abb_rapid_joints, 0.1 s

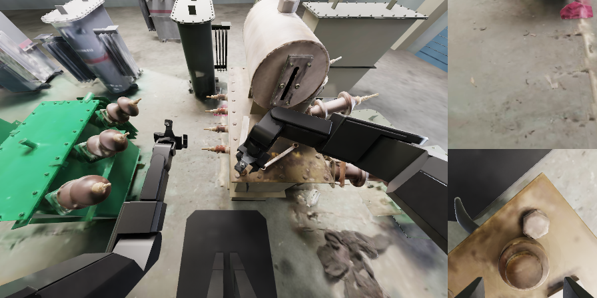R joints -52 27 76 -94 -46 76 62, 404 -61 40, -23 20 -95, 65 76 1, 45. L joints 5 -8 0 85 -1 1 -34, 601 278 -26, 83 12 -55, 3 -99 -16, 99. Torso joints 40. Base. Camera 219 26 497, 51 0 -86, 0 -100 1
T_ROB_R: MoveAbsJ [-52.4,26.8,75.9,-93.7,-46.3,76.2,61.6], vmax, fine, tool0;
T_ROB_R: g_MoveTo 45.5;
T_ROB_L: MoveAbsJ [4.9,-8.3,0.3,85.5,-1.1,0.8,-34.3], vmax, fine, tool0;
T_ROB_L: g_MoveTo 98.9;
Set_torso [40.0];
Set_base [0.0,0.0,0.0];

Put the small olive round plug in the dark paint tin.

T_ROB_R: MoveAbsJ [-52.5,26.8,77.1,-93.6,-42.3,75.0,56.8], vmax, fine, tool0;
T_ROB_R: g_MoveTo 46.1;
